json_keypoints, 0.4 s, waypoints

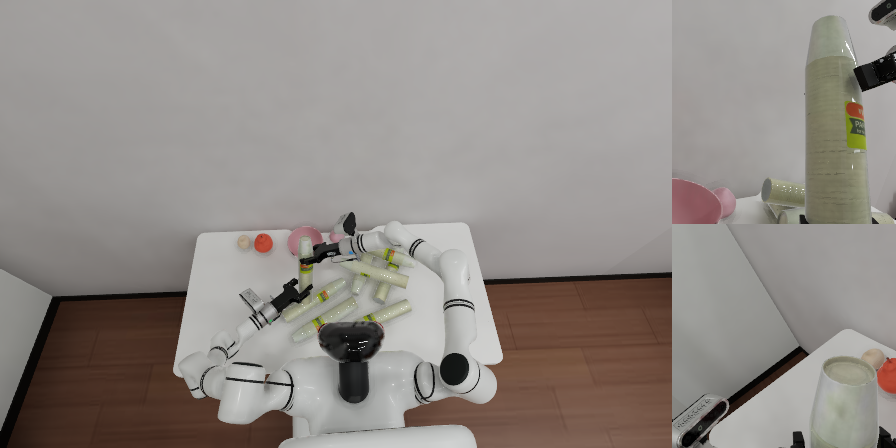R 440 118 298, 9 86 -49, 83 -34 -44, 60. L 385 140 186, 64 -76 -8, -72 -64 29, 47. Camera -124 31 1406, 52 -1 -85, -5 -100 -2
{"right": {"points": [428.4, 14.7, 357.9, 406.2, 131.9, 315.9, 472.9, 104.7, 281.0]}, "left": {"points": [307.5, 231.8, 196.4, 360.6, 119.0, 196.0, 408.7, 161.8, 176.5]}}

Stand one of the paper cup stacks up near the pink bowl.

{"right": {"points": [429.4, 18.6, 355.5, 409.9, 135.0, 313.0, 471.4, 110.5, 281.2]}, "left": {"points": [307.5, 231.8, 196.3, 363.1, 121.2, 195.0, 406.3, 159.7, 177.4]}}
